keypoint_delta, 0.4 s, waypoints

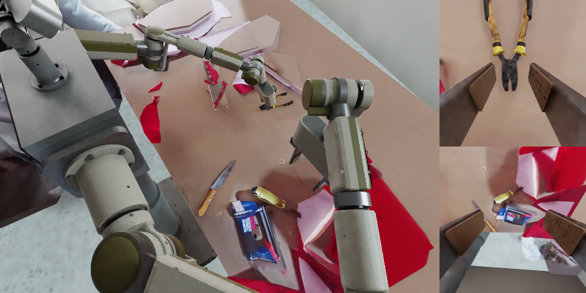R 228 626 285, -1 100 -1, 54 0 -84, 84. L 220 946 783, 28 95 12, 40 0 -92, 45. Camera 983, 0 86 50, 100 0 0

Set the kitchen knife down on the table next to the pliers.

R500500500500500500500500500 L404398530498501504501501496
